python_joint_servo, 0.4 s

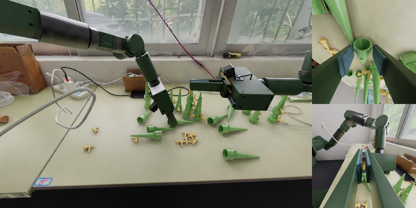R joints 28 45 -23 -108 31 -28 74, 488 -102 198, 7 100 -1, 100 -7 2, 6. L joints -42 94 45 -73 8 -58 42, 552 -54 25, -8 -41 -91, 97 16 -16, 37. Torso joints 371. Base. Head 0 34. Camera 131 -2 377, 83 1 -56, 1 -100 -1
right.servo_j([0.496, 0.783, -0.398, -1.893, 0.545, -0.496, 1.288])
right.gripper.move(0.006)
left.servo_j([-0.736, 1.643, 0.793, -1.269, 0.134, -1.005, 0.732])
left.gripper.move(0.037)
torso.move(0.371)
base.move(0.000, 0.000, 0.000)
head.move(0.000, 0.602)

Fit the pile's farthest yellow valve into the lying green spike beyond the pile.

right.gripper.move(0.002)
left.servo_j([-0.734, 1.643, 0.795, -1.277, 0.134, -0.994, 0.730])
left.gripper.move(0.000)
